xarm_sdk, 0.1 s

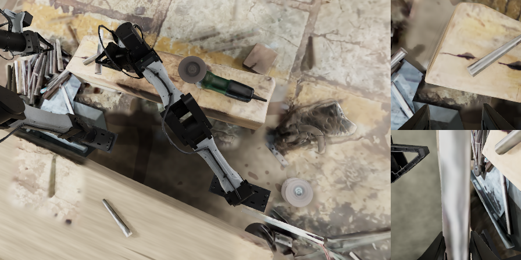R 268 299 136, -34 91 -26, 6 -26 -96, 21. L 246 509 154, 31 -10 -95, 34 -92 21, 44. Camera 93 -202 872, 7 14 -99, 34 -93 -10
right.set_servo_cartesian([267.8, 299.3, 136.2, -105.1, 1.6, 19.9])
right.set_gripper_position(181)
left.set_servo_cartesian([246.1, 509.0, 154.4, 167.7, -14.6, 23.8])
left.set_gripper_position(381)

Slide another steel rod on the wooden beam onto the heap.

right.set_servo_cartesian([267.9, 299.3, 136.1, -105.1, 1.6, 19.9])
right.set_gripper_position(0)
left.set_servo_cartesian([250.7, 458.5, 175.6, 163.1, -13.8, 25.8])
